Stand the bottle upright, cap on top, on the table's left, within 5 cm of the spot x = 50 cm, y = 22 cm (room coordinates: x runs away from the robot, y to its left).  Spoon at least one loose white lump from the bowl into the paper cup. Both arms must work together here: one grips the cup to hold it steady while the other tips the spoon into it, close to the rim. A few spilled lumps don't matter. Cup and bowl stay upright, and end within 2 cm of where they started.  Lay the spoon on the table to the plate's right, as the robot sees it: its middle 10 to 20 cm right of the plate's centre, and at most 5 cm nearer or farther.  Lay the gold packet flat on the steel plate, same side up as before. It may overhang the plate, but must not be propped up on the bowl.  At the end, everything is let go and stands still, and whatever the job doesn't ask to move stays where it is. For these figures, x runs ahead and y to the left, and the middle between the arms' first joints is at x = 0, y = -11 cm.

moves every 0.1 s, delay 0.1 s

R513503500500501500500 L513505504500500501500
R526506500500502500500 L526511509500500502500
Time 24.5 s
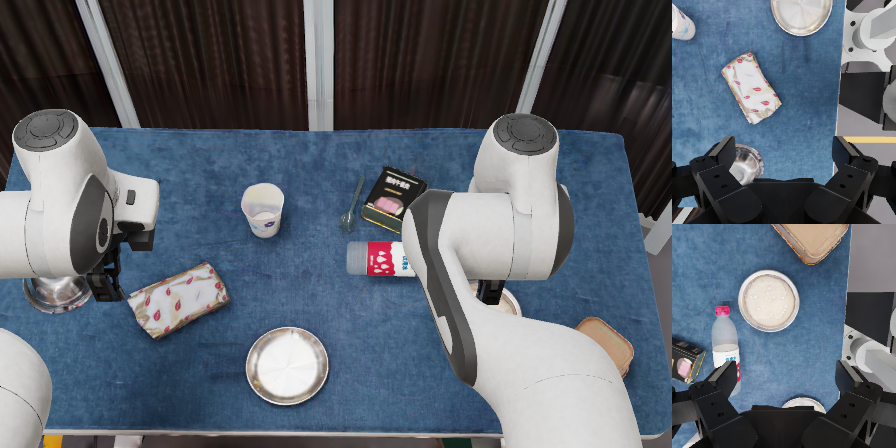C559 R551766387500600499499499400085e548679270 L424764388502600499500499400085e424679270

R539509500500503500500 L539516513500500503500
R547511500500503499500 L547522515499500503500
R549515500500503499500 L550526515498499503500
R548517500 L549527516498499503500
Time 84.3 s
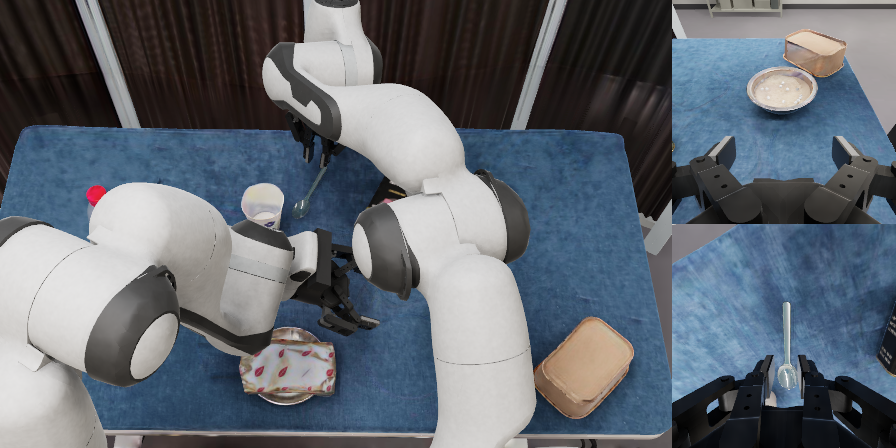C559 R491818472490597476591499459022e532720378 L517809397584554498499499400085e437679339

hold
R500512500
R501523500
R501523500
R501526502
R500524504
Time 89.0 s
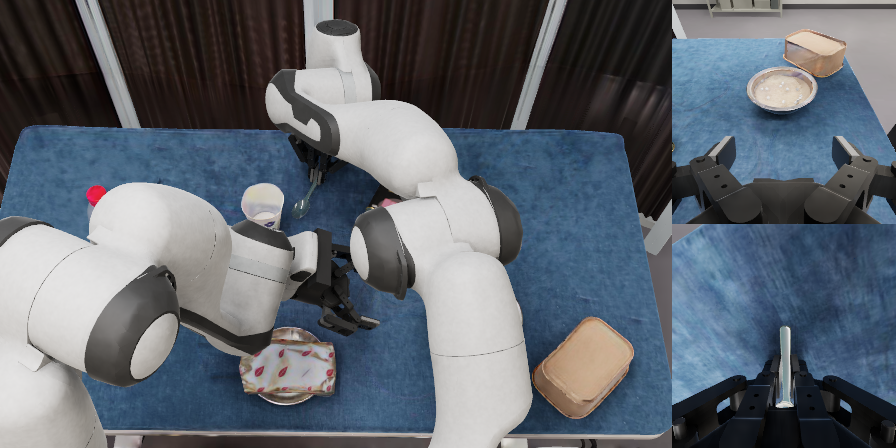C559 R491833472490597476591500459008e531726380 L517809397584554498499499400085e437679339

R521435485500510496492
R533443475500515494492
R542457465500517493492
R542472461500517494492
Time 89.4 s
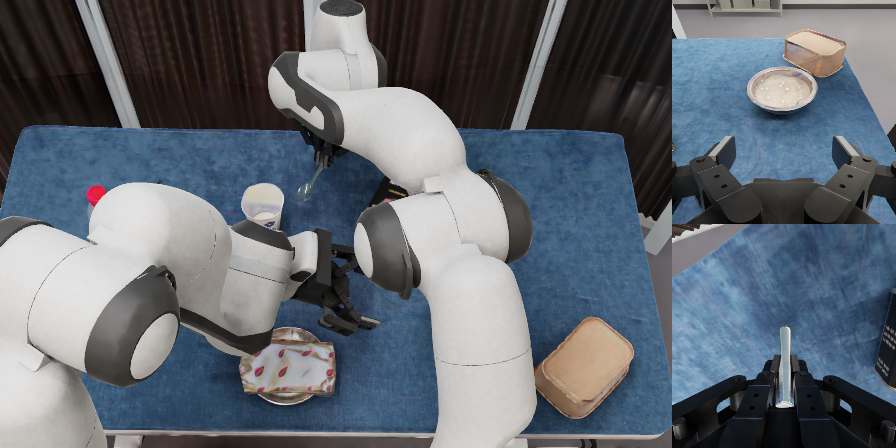C559 R496820473492598480588497452008e533718377 L517809397584554498499499400085e437679339

R543483460500518494492
R543487459501519494492
R538488462501518495492
R538486461502519494492
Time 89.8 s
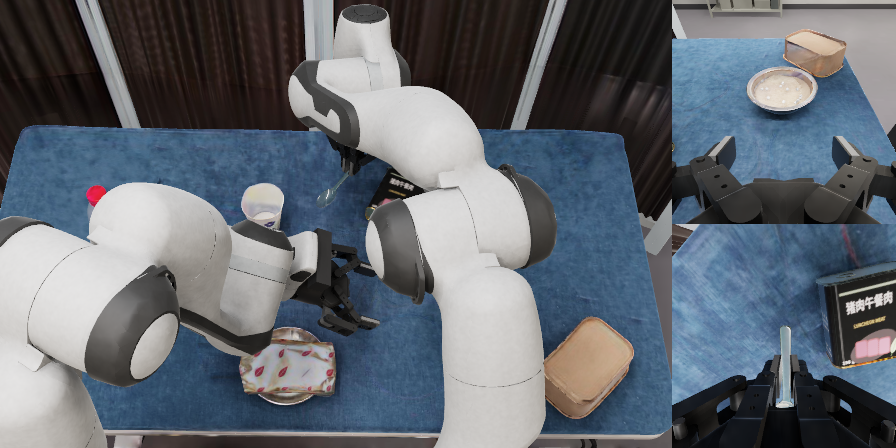C559 R508816465496598482578492438008e536705370 L517809397584554498499499400085e437679339

R539484460502520494492
R536484462502518494492
R536483461503518494492
R536484460503519494492
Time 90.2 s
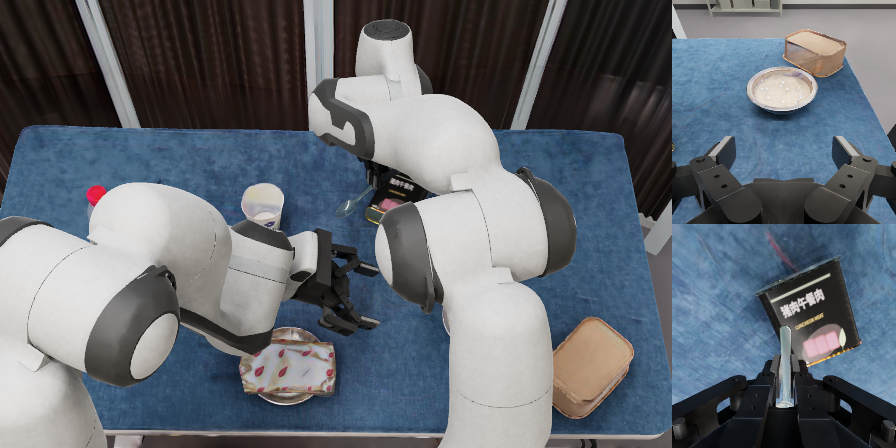C559 R520815457500599484564488424008e538696362 L517809397584554498499499400085e437679339

R532485462503518495492
R533485459503519494492
R533485458503520494492
R529485460503518494492
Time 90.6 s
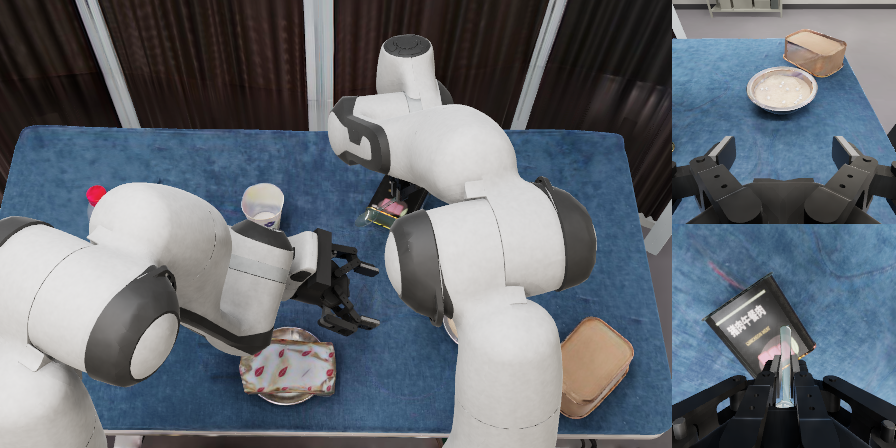C559 R531813448504599486549486414008e540689355 L517809397584554498499499400085e437679339

R529485458503518494492
R529485457503519494492
R526486459503518495492
R527486457504519494492
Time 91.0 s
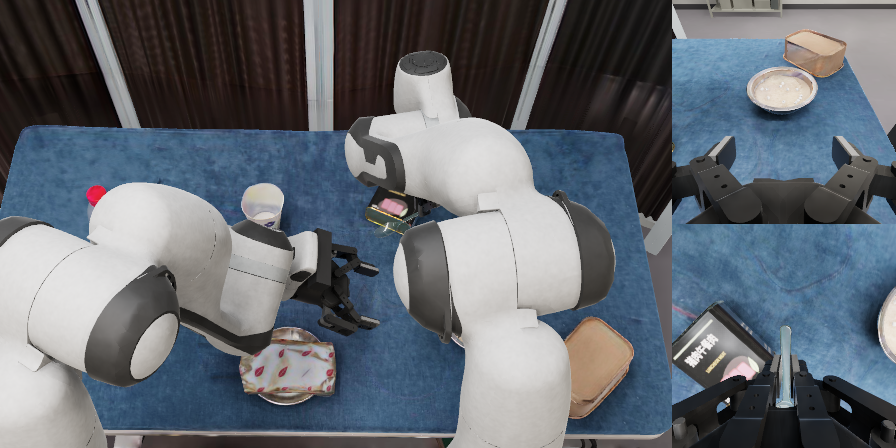C559 R539811440509599487535484408008e542684349 L517809397584554498499499400085e437679339

R528486455504520494492
R524486458504518495492
R524486455504518495492
R524486454504519495492
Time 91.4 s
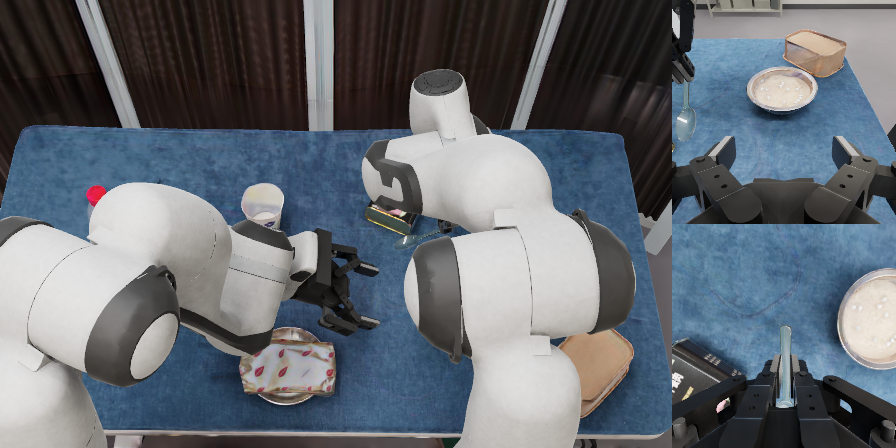C559 R548809431514598487517485403008e544680341 L517809397584554498499499400085e437679339

R521487457504518495492
R521487455504518495492
R522487453504519495492
R519488456504518496492
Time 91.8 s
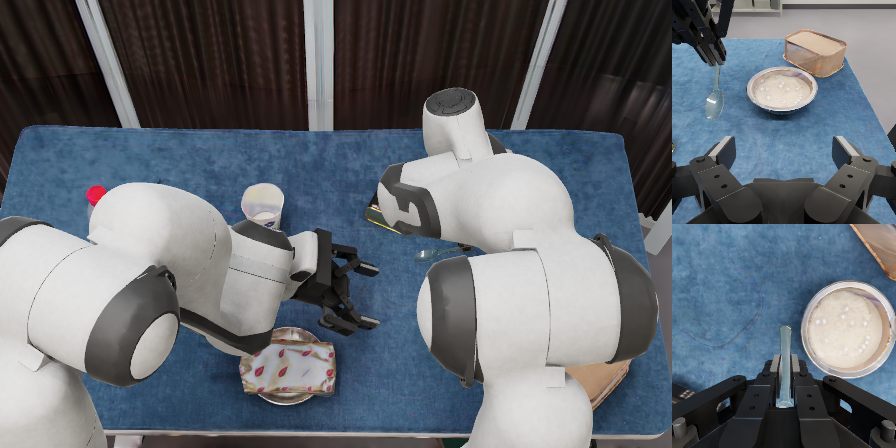C559 R556807421519597487500486401008e547676333 L517809397584554498499499400085e437679339

R520488453504518496492
R521488451504519495492
R520489453504518495492
R521488451504519495492
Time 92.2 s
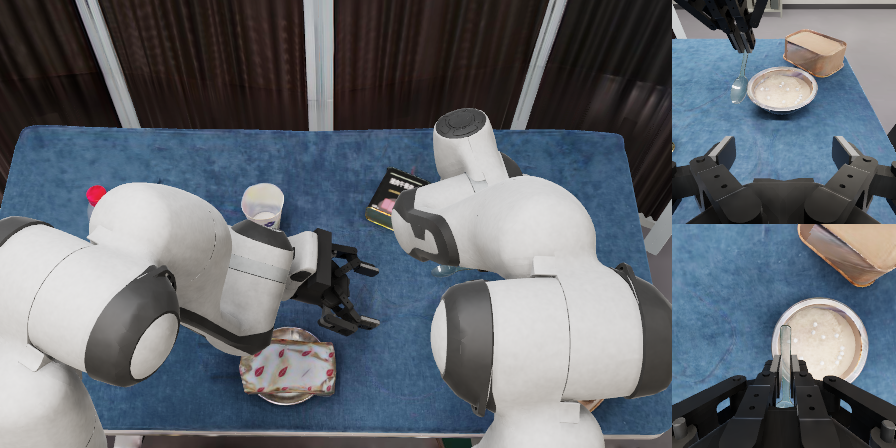C559 R562806411524596486483490402008e549674325 L517809397584554498499499400085e437679339

R520488451504519495492
R519488452503518496492
R514489461503514497492
R512489466502512498492
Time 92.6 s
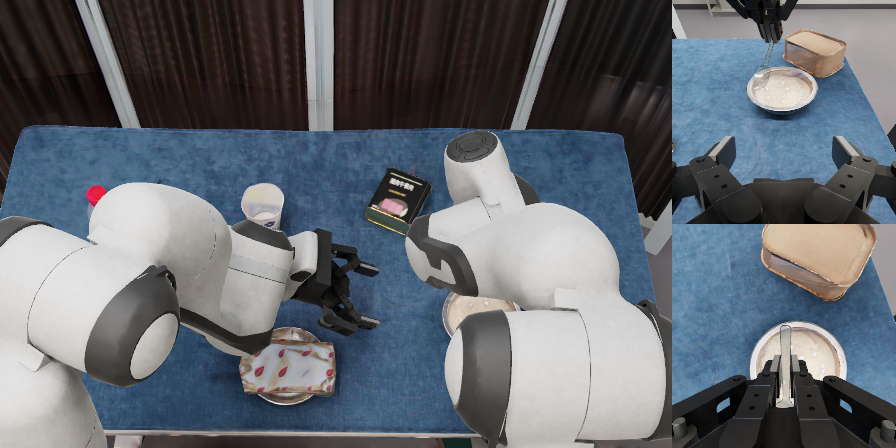C559 R568804400527595485467494406008e552672316 L517809397584554498499499400085e437679339

R510490469502511498492
R510491471502510498492
R509492472502509498492
R508493474501509498492
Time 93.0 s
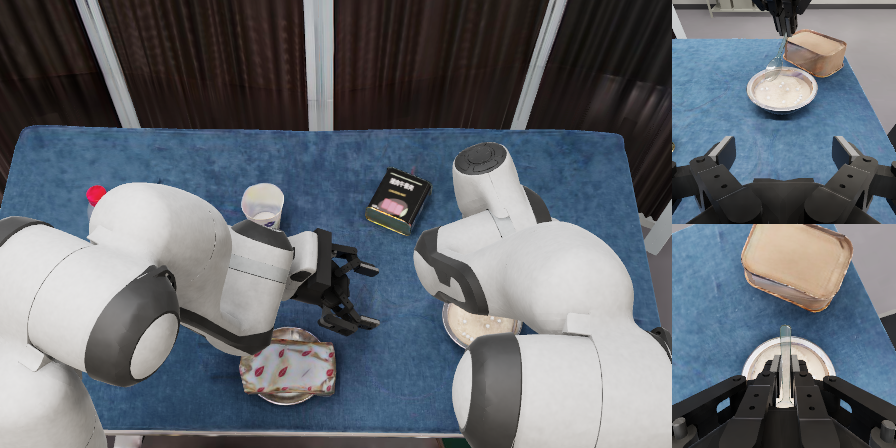C559 R571803394528595484459497409008e553672310 L517809397584554498499499400085e437679339

R507493476501508498492
R506493478501507498492
R505493479501507498492
R505493479501507498492
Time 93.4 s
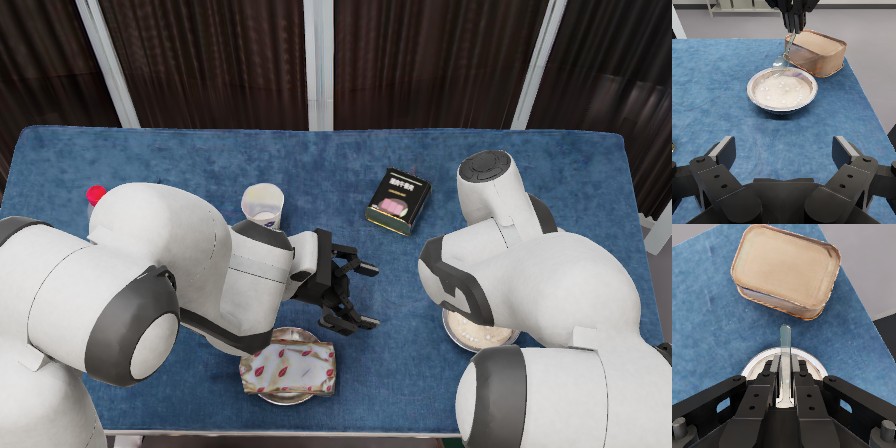C559 R573803391529594483455498411008e553671307 L517809397584554498499499400085e437679339

R504493480501506499492
R503494483501505499492
R502494485501504500492
R501494486501504500492
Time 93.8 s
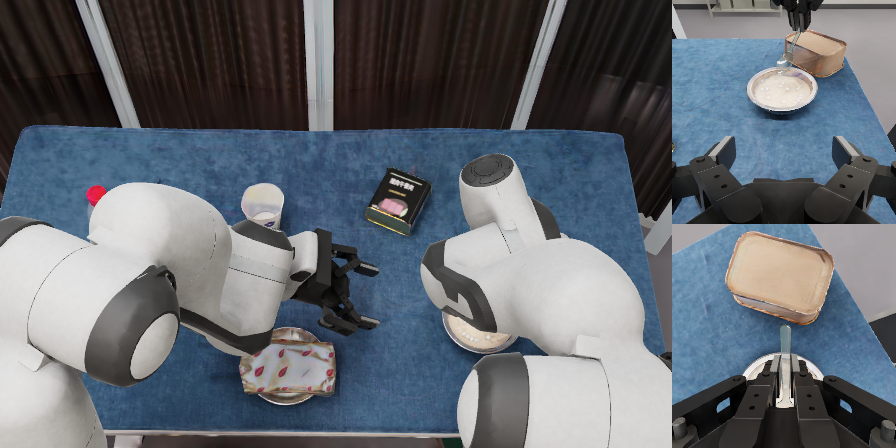C559 R574802389529594483452499412008e553671305 L517809397584554498499499400085e437679339

R501494487500503500492
R501495487500503500492
R501495487500503500492
R501495488500503500492
R501495488500503500492
R501495488500503500492
R501495488500503500492
R501495488500503500492
R500495489501503500492
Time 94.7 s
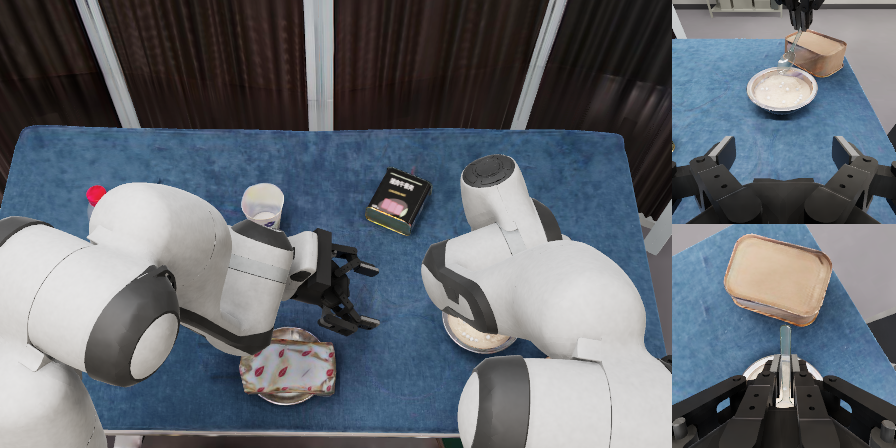C559 R574802388529594482452499413008e553671304 L517809397584554498499499400085e437679339

R498496492
R498497495
R498499497
R498500498
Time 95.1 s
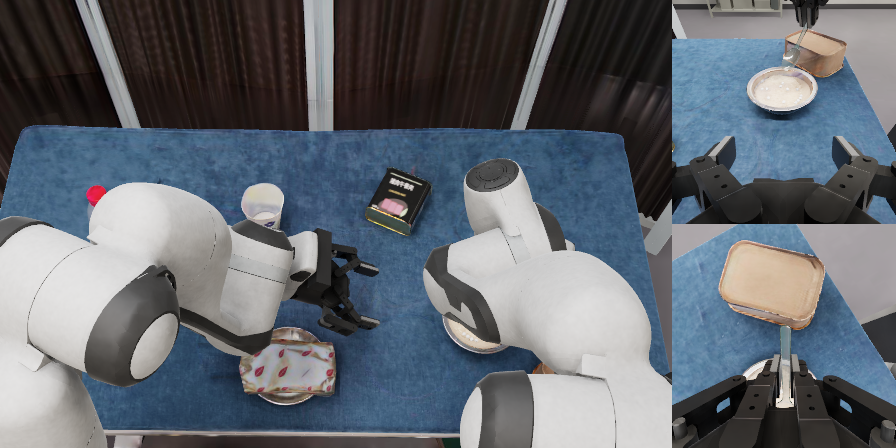C559 R574801386529594483450500413008e553672301 L517809397584554498499499400085e437679339

hold
hold
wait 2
R499511500
R499521500
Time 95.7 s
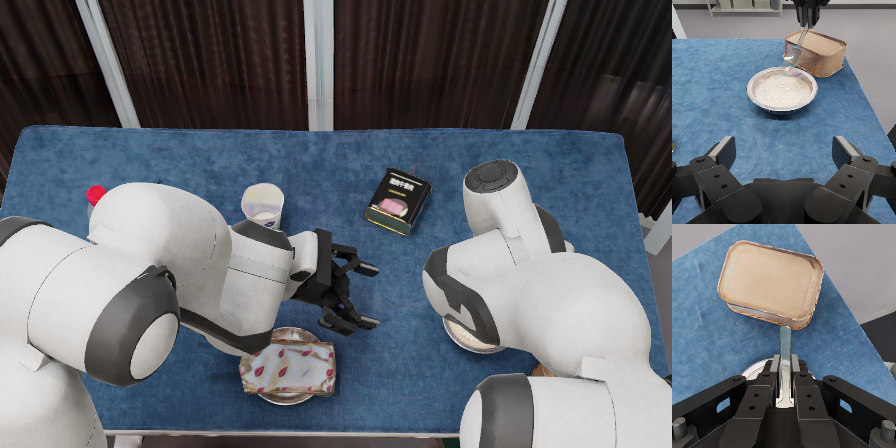C559 R574801386529594483450500414008e553672301 L517809397584554498499499400085e437679339

R499531501
R500539503
R501542505
R502542506
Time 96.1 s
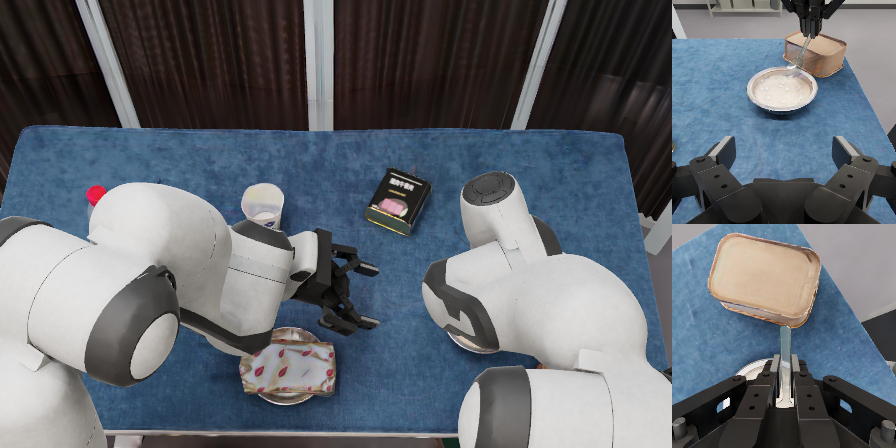C559 R573806384529594484449500414008e553671303 L517809397584554498499499400085e437679339

R502537507
R502531508
R502527508
R503525508
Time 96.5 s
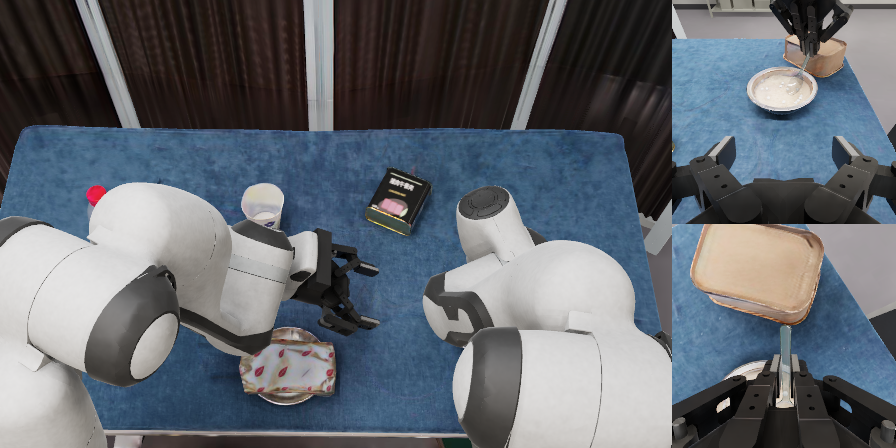C559 R573814384529594483449500414008e553672311 L517809397584554498499499400085e437679339

R503519509
R503515508
R500512510
R497511513
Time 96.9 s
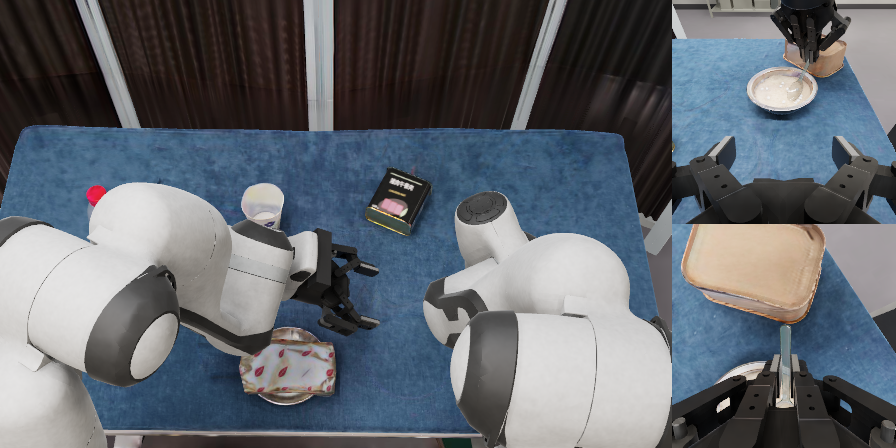C559 R573817384529594482449499414008e552672315 L517809397584554498499499400085e437679339

R495511514
R493511515
R491512516
R490512517
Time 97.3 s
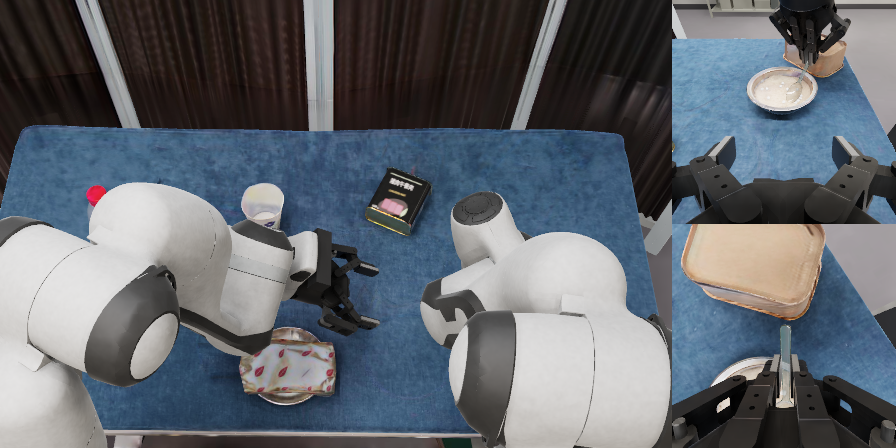C559 R572818384529594483450500414008e552672315 L517809397584554498499499400085e437679339

R489512518
R488512518
R492510516500500503492
R495507513501501505492
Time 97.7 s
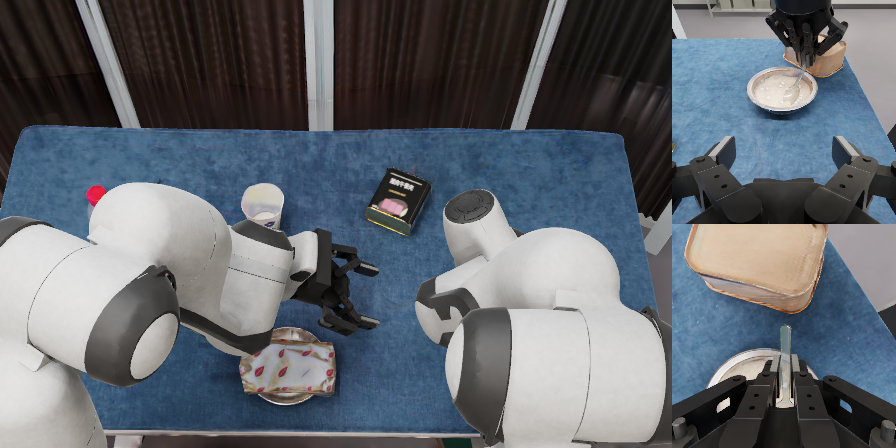C559 R570818386530594484450501413008e552672317 L517809397584554498499499400085e437679339

R499505510503501508492
R502502507503500510492
R506501503505500513492
R508499499506500515492
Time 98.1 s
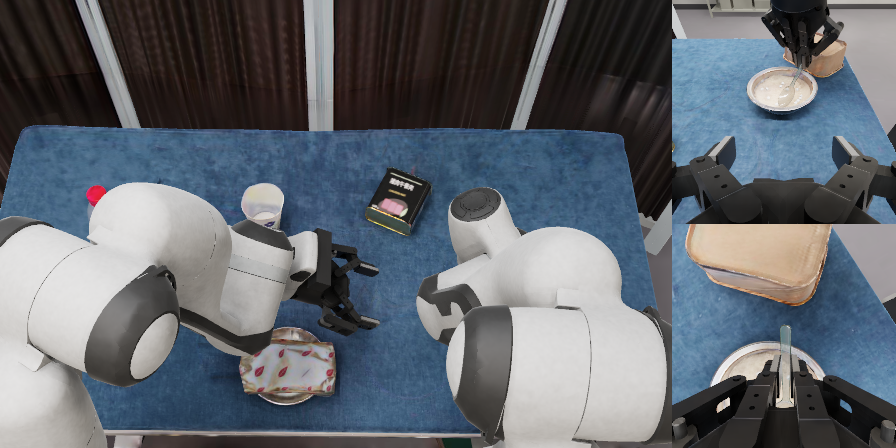C559 R569818388525596486449501414008e552672316 L517809397584554498499499400085e437679339

R509497496508499516492
R510495495509499516492
R509493494510499517492
R509491494510499517492
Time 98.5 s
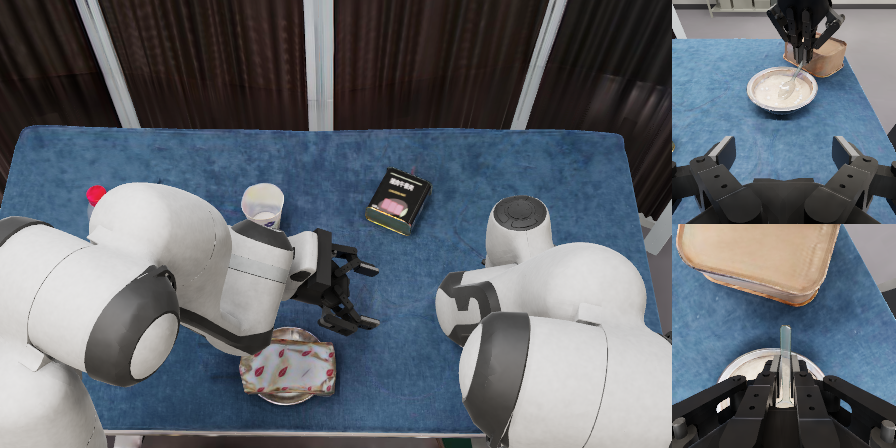C559 R573818387512599492449499414008e554672312 L517809397584554498499499400085e437679339

R510489494510499516492
R510486495511499516492
R509484496511500516492
R507483497512500516492
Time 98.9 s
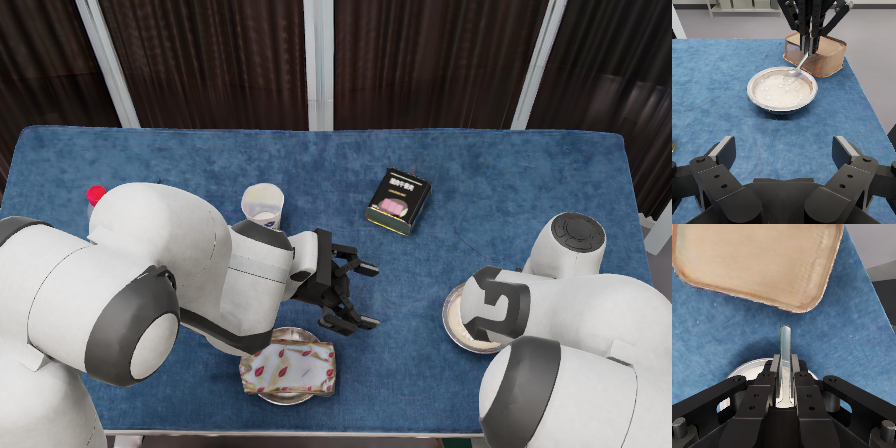C559 R578814383495600501449498414008e558672302 L517809397584554498499499400085e437679339

R502487499509499512492
R497491501506499508492
R493495503503499506492
R493498504502499504492
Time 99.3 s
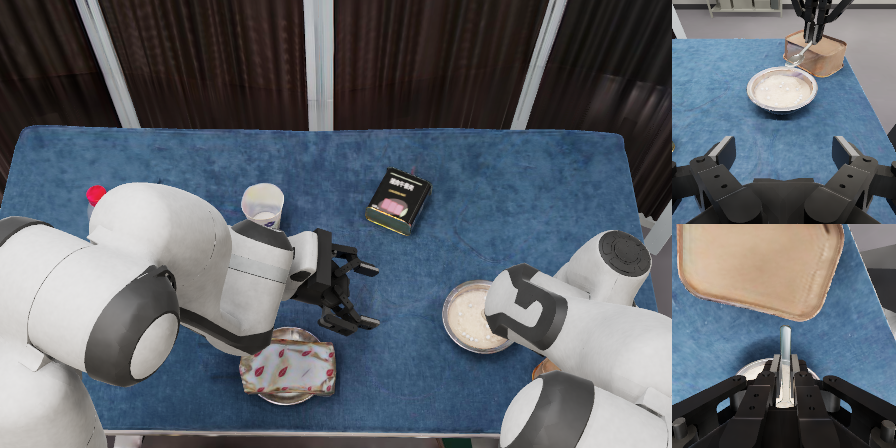C559 R580811382488599508449500414008e560673295 L517809397584554498499499400085e437679339

R495500504501498503492
R497500503501499503492
R498500503501499503492
R498500503501499503492
